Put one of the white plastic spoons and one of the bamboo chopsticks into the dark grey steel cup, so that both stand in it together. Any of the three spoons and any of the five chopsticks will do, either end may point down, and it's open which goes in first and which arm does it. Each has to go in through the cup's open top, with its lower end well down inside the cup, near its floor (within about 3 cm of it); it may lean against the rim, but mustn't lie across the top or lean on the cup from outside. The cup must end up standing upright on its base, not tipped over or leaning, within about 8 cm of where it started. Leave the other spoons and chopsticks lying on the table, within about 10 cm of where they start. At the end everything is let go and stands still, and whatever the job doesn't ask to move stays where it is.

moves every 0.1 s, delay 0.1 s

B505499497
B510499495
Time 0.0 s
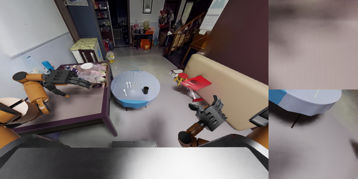C545 R634637333499561579400498501150e637630241 L370616357500600498573501568151e341612312 E500545

B515499495
B519498493
B521498492
B522497492
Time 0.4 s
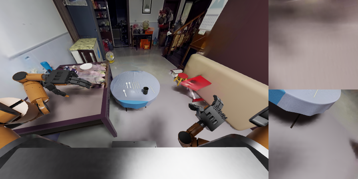C545 R633637341499561579400498500150e636630249 L369615364500600498573501569151e340612319 E500545

B522497492
B522497492
B522497492
B522497492
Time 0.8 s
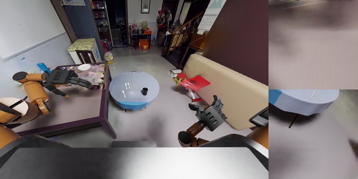C545 R637639340499561579400498500150e640632249 L373617364500600498573501569151e344614318 E500545

B522496492
B522496492
B522496492
B522496492
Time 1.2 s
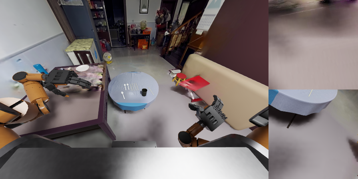C545 R636639339499561579400498500150e639632248 L372617362500600498573501569151e343614316 E500545

B522497492
B522497492
B522497492
B522497492
